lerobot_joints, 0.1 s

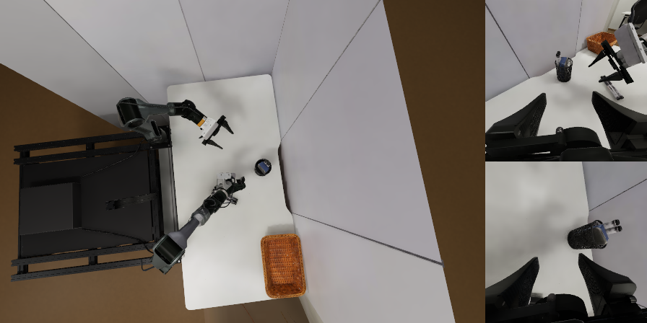R joints 38 113 -65 -5 5 -48, 372 23 103, 49 44 -75, 85 -8 52, 67. L joints 13 87 -32 82 -52 -47, 346 214 181, 66 -60 -44, -67 -74 0, 84. Camera 392 -58 1320, 2 14 -99, 99 -13 0
{"right_j1.pos": 38.4, "right_j2.pos": 113.3, "right_j3.pos": -64.9, "right_j4.pos": -4.9, "right_j5.pos": 5.0, "right_j6.pos": -48.0, "right_grip.pos": 67, "left_j1.pos": 12.8, "left_j2.pos": 86.5, "left_j3.pos": -32.5, "left_j4.pos": 82.3, "left_j5.pos": -51.8, "left_j6.pos": -46.5, "left_grip.pos": 84}

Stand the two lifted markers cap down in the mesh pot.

{"right_j1.pos": 41.3, "right_j2.pos": 112.1, "right_j3.pos": -66.9, "right_j4.pos": -6.4, "right_j5.pos": 19.8, "right_j6.pos": -59.1, "right_grip.pos": 61, "left_j1.pos": 12.8, "left_j2.pos": 86.5, "left_j3.pos": -32.5, "left_j4.pos": 82.3, "left_j5.pos": -51.8, "left_j6.pos": -46.5, "left_grip.pos": 85}
